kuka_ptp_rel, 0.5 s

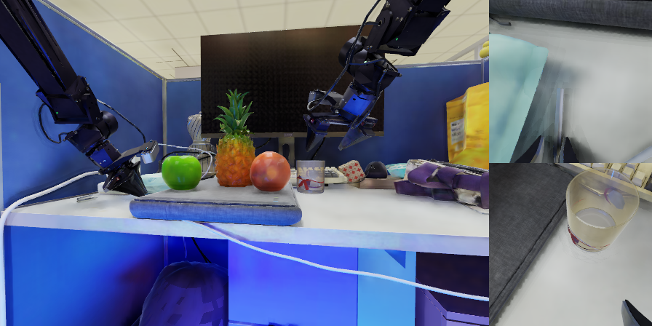R joints 10 100 72 -16 -9 -8, 478 -200 125, 66 26 -70, 36 -93 -1, 87. L joints 2 127 89 -22 31 82, 518 238 15, 42 -51 -75, -90 -17 -39, 14. Camera -30 -18 99, 100 1 -2, 1 -100 0

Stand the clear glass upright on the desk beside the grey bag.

R: PTP_REL {A1 -1.56, A2 5.30, A3 4.47, A4 1.40, A5 1.74, A6 2.01}
R: GRIP(87.8)
L: PTP_REL {A1 -0.04, A2 -0.07, A3 0.13, A4 -0.13, A5 -0.02, A6 -0.04}
L: GRIP(13.0)
